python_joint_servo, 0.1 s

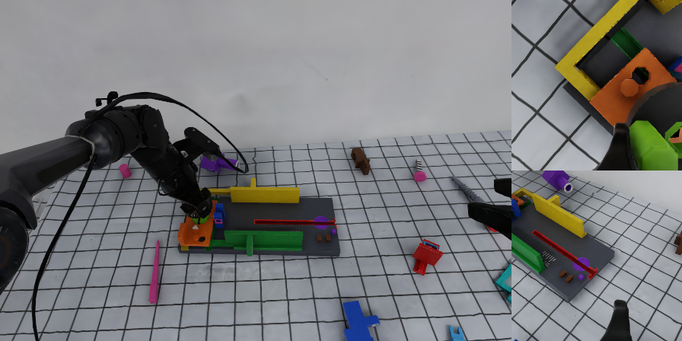R joints -31 62 -38 67 63 -100, 283 -265 237, 69 51 -51, 59 -81 -1, 59. L joints -11 110 -82 -11 53 42, 406 172 94, 16 -19 -97, -75 -67 1, 59. Camera 24 39 577, 69 2 -72, -1 -100 -4
right.servo_j([-0.546, 1.089, -0.655, 1.170, 1.099, -1.737])
right.gripper.move(0.059)
left.servo_j([-0.191, 1.925, -1.431, -0.198, 0.930, 0.725])
left.gripper.move(0.059)

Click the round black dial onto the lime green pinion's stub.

right.gripper.move(0.060)
left.servo_j([-0.192, 1.934, -1.426, -0.198, 0.921, 0.726])
left.gripper.move(0.018)
